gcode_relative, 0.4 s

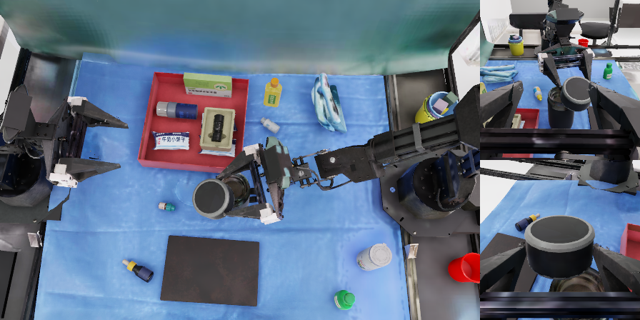R -56 -1 173, -23 93 -28, 97 25 3, 69. L -9 186 301, -3 -100 -6, -100 3 -1, 69. Camera -272 -29 942, 35 0 -94, 3 -100 1

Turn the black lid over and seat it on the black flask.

T1 G91 G1 X24.3 Y-25.9 Z-1.8 A10.4 B4.7 C1.1 S28.1
